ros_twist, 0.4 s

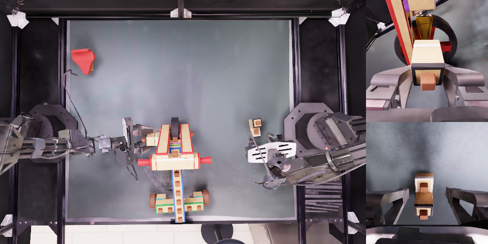R -20 -268 49, 36 6 -93, -15 99 1, 52. L -11 80 63, 14 -93 -35, -90 2 -43, 31. Camera 0 -1 846, 4 -1 -100, -1 -100 1

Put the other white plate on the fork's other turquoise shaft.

right_twist: {linear: {x: 0.008, y: 0.001, z: -0.023}, angular: {x: 0.00, y: 0.00, z: 0.00}}
right_gripper: {position: 0.053}
left_twist: {linear: {x: -0.001, y: 0.001, z: 0.000}, angular: {x: 0.00, y: 0.00, z: 0.00}}
left_gripper: {position: 0.000}
